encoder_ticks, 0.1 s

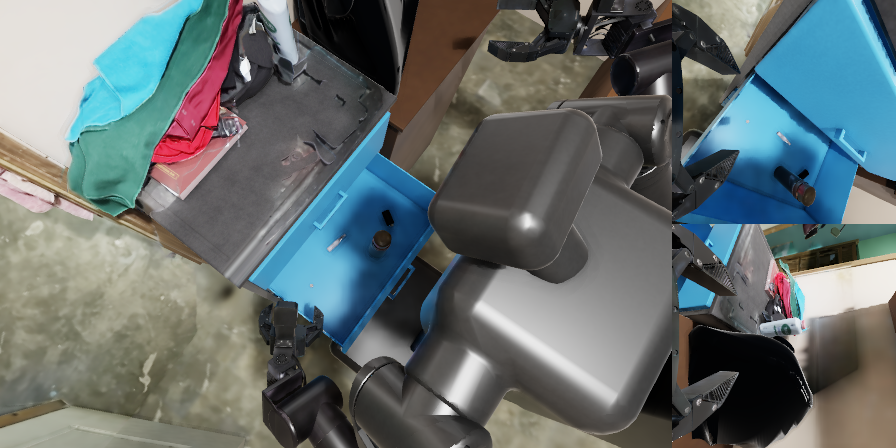R joints 42 -9 -74 -138 -42 33 64, 262 -448 202, 90 36 -25, 37 -93 -1, 103. L joints 37 29 4 -121 -14 24 -46, 258 217 -179, 37 -48 -79, -82 -57 -4, 103. Camera 135 201 835, 16 -21 -96, -79 -61 0
2522,1943,1201,478,1569,2427,2773,103,2471,2375,2089,666,1891,2320,1527,103

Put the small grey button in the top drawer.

2522,1943,1201,478,1569,2427,2773,103,2347,2358,1941,775,1832,2336,1514,103
